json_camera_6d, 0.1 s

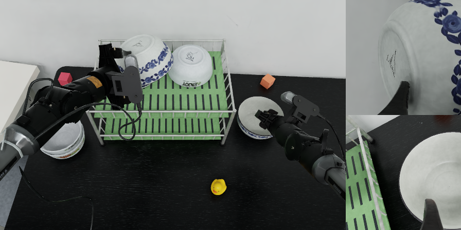R 279 11 810, -1 -28 96, 86 48 15, 40. L -105 -104 683, 40 -38 84, 12 93 36, 80. Camera 859, 1 -52 -85
{"right": {"position": [0.279, 0.011, 0.810], "rotation": [0.503, -0.832, -0.235, 0.864, 0.481, 0.146], "gripper": 0.040}, "left": {"position": [-0.105, -0.104, 0.683], "rotation": [0.909, 0.045, -0.413, 0.118, 0.926, 0.359], "gripper": 0.080}}

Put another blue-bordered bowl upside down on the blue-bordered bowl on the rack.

{"right": {"position": [0.306, 0.012, 0.836], "rotation": [0.458, -0.874, -0.164, 0.888, 0.456, 0.053], "gripper": 0.040}, "left": {"position": [-0.123, -0.130, 0.701], "rotation": [0.939, 0.144, -0.313, 0.037, 0.861, 0.506], "gripper": 0.050}}
